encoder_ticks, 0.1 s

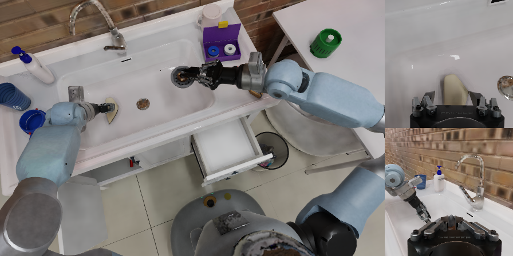R joints -123 -28 106 110 100 -20 -8, 560 -30 737, 55 78 -29, 82 -58 1, 13. L joints 106 61 -44 -78 -133 27 11, 675 292 487, 47 -18 -86, -33 -94 1, 68. Camera 201 73 1339, 28 -10 -95, -34 -94 0
654,1732,3252,3294,3180,1821,1957,13,3252,2744,1550,1160,529,2352,2177,68

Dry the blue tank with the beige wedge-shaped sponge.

654,1732,3252,3294,3180,1821,1957,0,3244,2747,1555,1136,511,2342,2149,80
